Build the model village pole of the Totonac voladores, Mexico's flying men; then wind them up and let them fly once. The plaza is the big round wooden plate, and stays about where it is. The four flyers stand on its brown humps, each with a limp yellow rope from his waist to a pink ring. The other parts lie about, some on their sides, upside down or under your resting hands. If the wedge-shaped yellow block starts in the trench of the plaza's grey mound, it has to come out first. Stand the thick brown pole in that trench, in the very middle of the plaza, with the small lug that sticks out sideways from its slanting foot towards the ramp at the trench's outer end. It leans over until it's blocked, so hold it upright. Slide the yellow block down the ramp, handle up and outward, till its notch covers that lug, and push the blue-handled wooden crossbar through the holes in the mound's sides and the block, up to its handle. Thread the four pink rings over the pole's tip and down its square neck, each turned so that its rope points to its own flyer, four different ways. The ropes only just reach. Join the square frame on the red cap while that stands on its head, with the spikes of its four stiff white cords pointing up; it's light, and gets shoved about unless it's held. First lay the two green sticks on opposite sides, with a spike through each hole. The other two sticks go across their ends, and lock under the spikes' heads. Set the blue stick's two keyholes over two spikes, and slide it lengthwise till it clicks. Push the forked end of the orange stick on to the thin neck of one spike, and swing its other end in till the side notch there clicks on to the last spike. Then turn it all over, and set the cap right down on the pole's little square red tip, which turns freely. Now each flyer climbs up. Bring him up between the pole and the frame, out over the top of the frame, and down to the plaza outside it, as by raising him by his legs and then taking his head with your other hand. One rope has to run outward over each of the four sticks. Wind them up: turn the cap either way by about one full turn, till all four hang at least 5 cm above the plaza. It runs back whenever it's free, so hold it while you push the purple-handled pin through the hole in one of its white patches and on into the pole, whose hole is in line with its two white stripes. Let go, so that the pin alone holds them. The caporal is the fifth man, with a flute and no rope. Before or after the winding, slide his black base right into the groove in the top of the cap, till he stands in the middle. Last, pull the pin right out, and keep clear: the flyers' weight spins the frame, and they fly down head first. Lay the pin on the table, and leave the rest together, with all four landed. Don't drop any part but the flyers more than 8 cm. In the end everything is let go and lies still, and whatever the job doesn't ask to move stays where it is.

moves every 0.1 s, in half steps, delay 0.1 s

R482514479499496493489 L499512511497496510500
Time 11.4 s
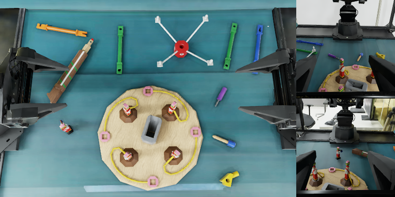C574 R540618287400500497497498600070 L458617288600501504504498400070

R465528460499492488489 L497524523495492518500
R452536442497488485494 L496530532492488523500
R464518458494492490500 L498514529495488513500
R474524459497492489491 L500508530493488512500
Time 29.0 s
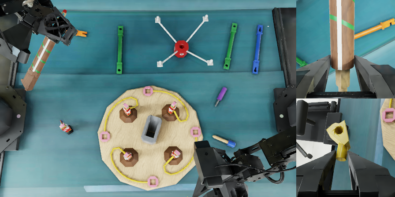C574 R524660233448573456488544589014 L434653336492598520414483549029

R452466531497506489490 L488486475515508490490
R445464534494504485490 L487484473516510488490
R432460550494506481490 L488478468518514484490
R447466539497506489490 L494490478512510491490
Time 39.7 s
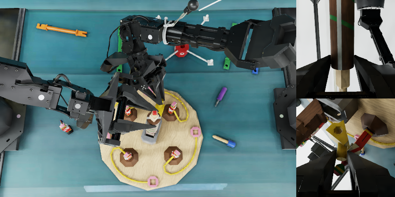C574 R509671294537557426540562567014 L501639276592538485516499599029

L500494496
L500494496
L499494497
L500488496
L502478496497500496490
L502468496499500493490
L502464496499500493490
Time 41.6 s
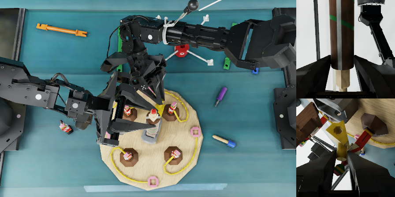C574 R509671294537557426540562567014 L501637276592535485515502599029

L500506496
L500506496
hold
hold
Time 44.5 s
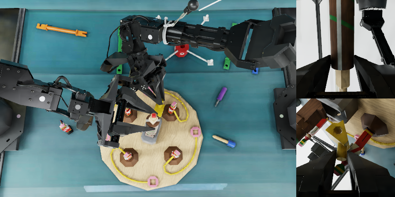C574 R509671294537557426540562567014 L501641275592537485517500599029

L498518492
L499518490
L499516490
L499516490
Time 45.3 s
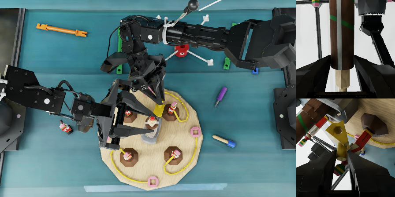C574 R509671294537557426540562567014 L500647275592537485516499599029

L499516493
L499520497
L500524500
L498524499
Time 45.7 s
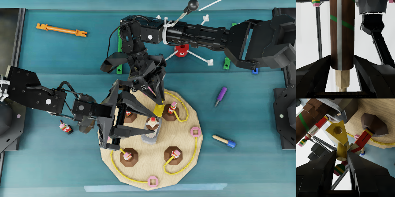C574 R509671294537557426540562567014 L501647275592536485517500599029

L500500500500500500490
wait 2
L500504500
L499506497497502501490
L498506495496504503490
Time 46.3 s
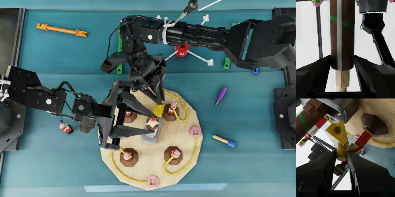C574 R509671294537557426540562567014 L501647275592535484517500599029

L499508493
L498510487
L499508488
L498508487
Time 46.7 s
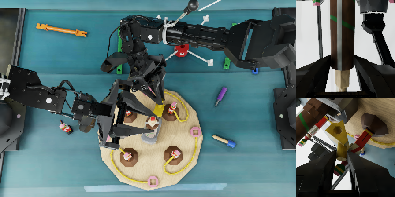C574 R509671294537557426540562567014 L501647275592535483517501598029

L499512490
L500518491
L499520493
L498524495
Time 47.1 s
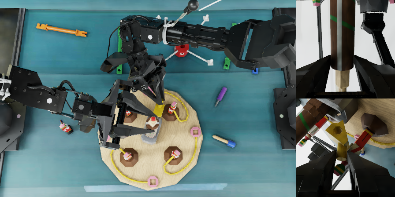C574 R509671294537557426540562567014 L501647275592534483517501598029

L499530497
L499528497
L500500500500500500490
L500500500
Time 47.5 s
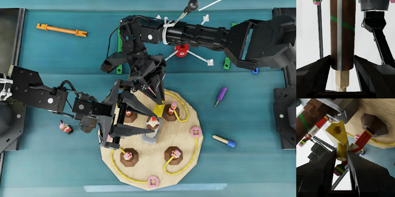C574 R509671294537557426540562567014 L501647275593532482518502598029

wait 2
L499502497498502499490
L498502492497504501490
L496504491
L495506488
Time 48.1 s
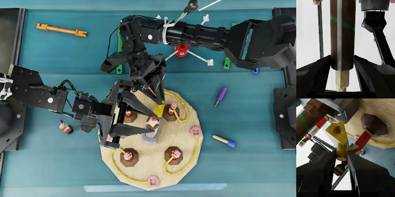C574 R509671294537557426540562567014 L501647275593532482518502598029

L497506489
L498504487
L497510489
L498516492
L499518490
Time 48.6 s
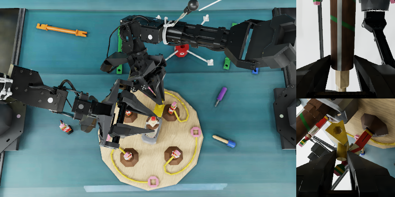C574 R509671294537557426540562567014 L501647275593532482519502598029

L498522495
L499526497
L500500500500500500490
hold
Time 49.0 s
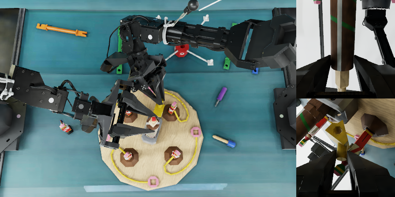C574 R509671294537557426540562567014 L501647275593530481519502598029

hold
L500504500
hold
hold
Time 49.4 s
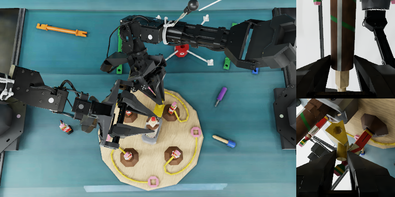C574 R509671294537557426540562567014 L501648275593531481519502598029

hold
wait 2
L500496496497502496490
L499496493496504498490
L499496490496504498490
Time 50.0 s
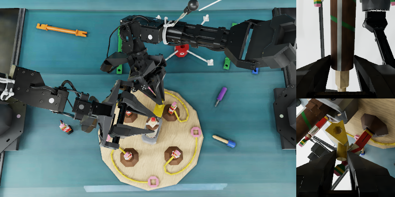C574 R509671294537557426540562567014 L501648275593531481519502598029

L497500489
L498498487
L498498487
L499504490
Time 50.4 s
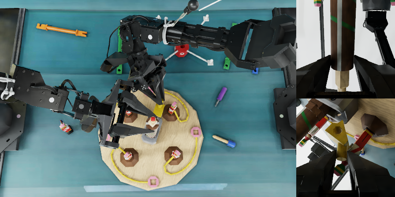C574 R509671294537557426540562567014 L501648275593531481520502598029

L499510490
L498512492
L498516495
L500500500500500500490
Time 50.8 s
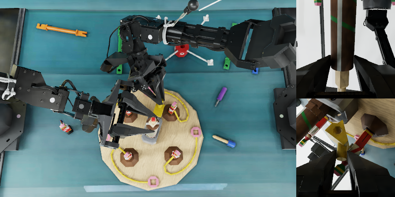C574 R509671294537557426540562567014 L501648275593530480520503598029

L500500500
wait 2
L499504497
L499508497
L498512499
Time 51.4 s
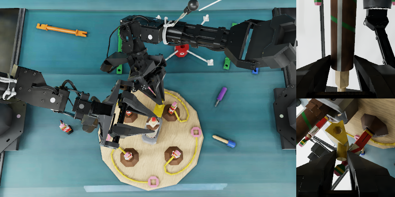C574 R509671294537557426540562567014 L501648275594529480520503598029

L499516497
L498520499
L500500500500500500490
L500500500
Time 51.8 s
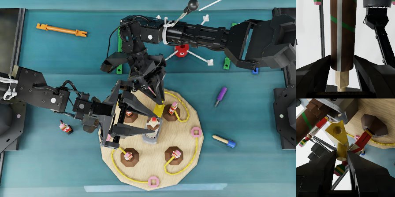C574 R509671294537557426540562567014 L501648275594528480520503598029

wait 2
L499500502
L499498506497500501490
L499496506
L498494508
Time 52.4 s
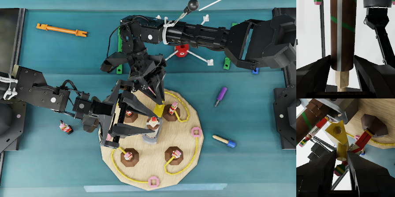C574 R509671294537557426540562567014 L501648275594528480520503598029

L498496508
L499496506
L499500506
L499504506
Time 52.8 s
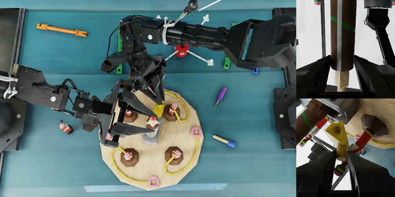C574 R509671294537557426540562567014 L501648275594528479521503598029

L499508506
L499510506
L499510506
L499510506
L497510505
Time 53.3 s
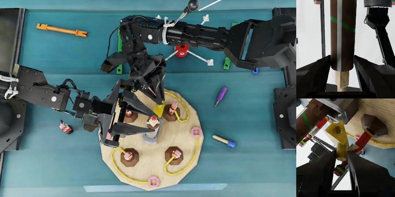C574 R509671294537557426540562567014 L501648275594527479521504598029

L497510505
L497510505
L497510505
L497510505
L497510505
L497510505
L497510505
L497512505
L497510505
L497510505
L497510505
L497510505
L497510505
L498510504
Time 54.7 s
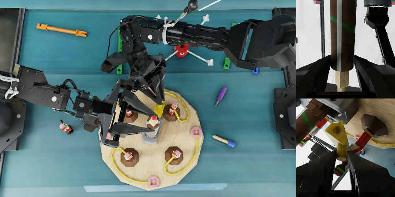C574 R509671294537557426540562567014 L501648276594527479521504598029

L498510504
L497508505
L497510505
L497510505
L497508505
L496510503
L496508503
L496510503
L498506504
L498508504
L498510504
L498508504
L497508505500500504514
L498508504500500504507
L498504504
L501494503
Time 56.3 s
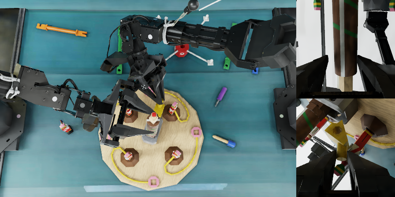C574 R509671294537557426540562567014 L501650276593529479521504598037

L501494503
L500494500
L502494501
L500494500
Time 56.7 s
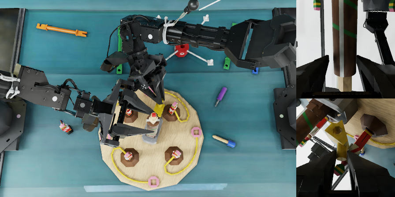C574 R509671294536557426540562567014 L501650276593530479521504598036

L500494500
L501494498501496503500
L501498498501494510500
L502498492502494513500
L504492484503494511500
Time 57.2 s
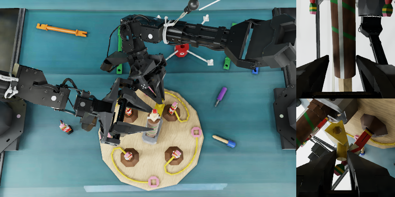C574 R509671294536557426540562567014 L500652278592534483516505599036

L507488479504496509500
L507488479501496510500
L507488483502498505500
L508486486
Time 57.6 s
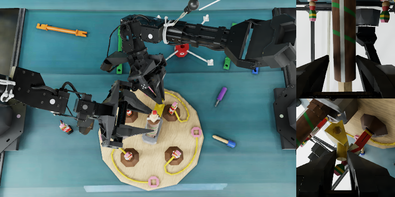C574 R509671294536557426540562567014 L500653277590542488511505599036

L508482486
L506484485
L506484485500504496482
L506484485500504496482
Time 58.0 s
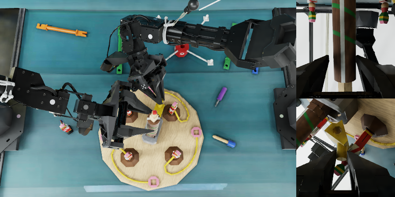C574 R509671294536557426540562567014 L500653277589543489510505599033

L505486487500504496489
L506486489500504496489
L506486489499502497489
L505488491
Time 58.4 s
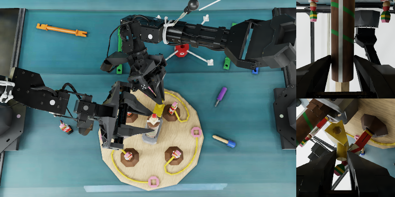C574 R509671294536557426540562567014 L500653276589543488511504599030

L505488491
L504488493
L504490493
L504490493
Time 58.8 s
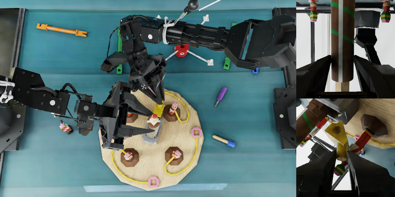C574 R509671294536557426540562567014 L500652276589544488511504599030

L503492495
L501494498
L501496498
L500496500
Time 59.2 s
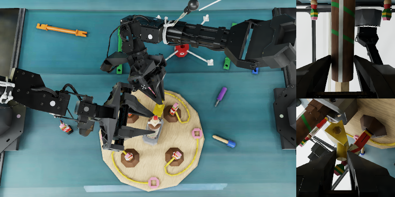C574 R508671294537557426540562567014 L501652275589543488512504599030

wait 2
L500502500
L500508500
L500512500
L499518502
L496526503
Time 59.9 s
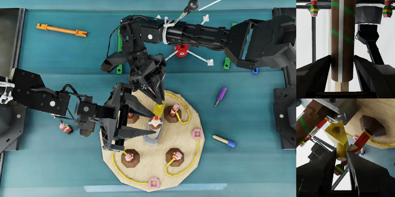C574 R508671294537557426540562567014 L501650275590541487512505599030

L495532504
L494534506
L493532505502500505490
L490534506502500508490
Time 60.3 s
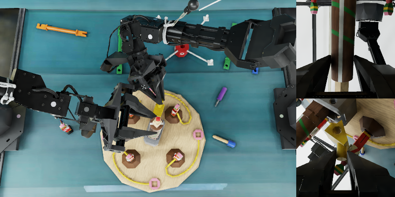C574 R508671294537557426540562567014 L502650274591539487512505599030

L492534507502500508490
L492534507502500508490
L492532507502500508490
L492532507502498508490
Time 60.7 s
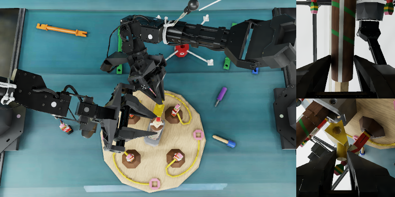C574 R509671294537557426540562567014 L502650274591538486513505599030

L491534509502498508490
L492532507502500508490
L491530509502500508490
L492530507501498510490
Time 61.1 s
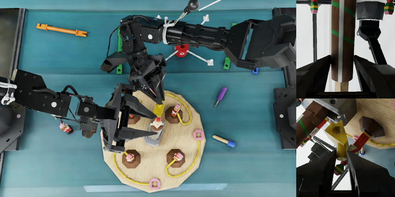C574 R509671294537557426540562567013 L502650274592538486513505599030

L492528507502498508490
L492532507501498510490
L492530507501498510490
L492528507502498508490
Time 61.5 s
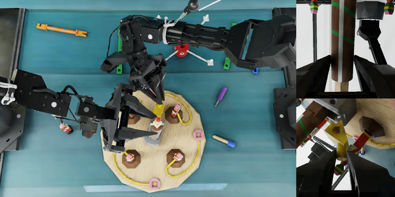C574 R509671294537557426540562567013 L502650274592538486513505599030

L492530507501500510514
L492528507501500510507
L491526509502498508500
L497512510
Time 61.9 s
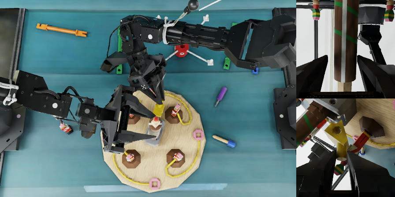C574 R509671294537557426540562567013 L501653274590540486513505599038

L498504508
L499500506
L500500504
L501492503
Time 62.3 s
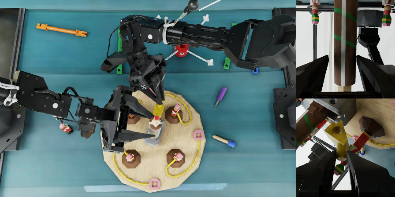C574 R509671294537557426540562567013 L501654274590542487512505599037

L501482503
L503474504
L503464504
L506466501
